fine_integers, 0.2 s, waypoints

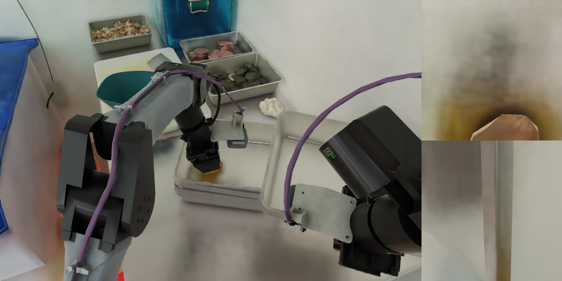R 216 -137 213, 40 -5 -91, 88 -27 40, 8. L 461 53 76, 2 -33 -94, -100 -8 1, 33. Camera 20 52 595, 70 1 -71, 1 -100 0
21638,-13700,21288,22561,16991,4323,765,46061,5258,7627,21235,-19563,3510,3324

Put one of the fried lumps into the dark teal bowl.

21649,-13728,21293,22498,17129,4349,0,46420,8534,14603,22861,-17718,4748,2768
